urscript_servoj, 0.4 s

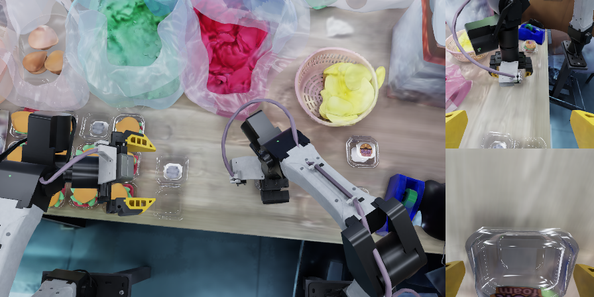R joints 34 110 74 -55 1 -62, 283 -118 32, -1 -1 -100, 99 11 -1, 93. L joints -6 73 62 -56 66 63, 234 133 257, 7 -92 -38, -100 -8 2, 90. Camera 107 -8 953, 25 1 -97, 3 -100 0
servoj([0.5959, 1.9247, 1.2972, -0.9625, 0.0113, -1.0824]) # right
rq_move(2) # right
servoj([-0.1058, 1.2660, 1.0868, -0.9825, 1.1528, 1.1072]) # left
rq_move(11) # left

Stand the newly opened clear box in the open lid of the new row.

servoj([0.5959, 1.9270, 1.2961, -0.9615, 0.0113, -1.0784]) # right
rq_move(15) # right
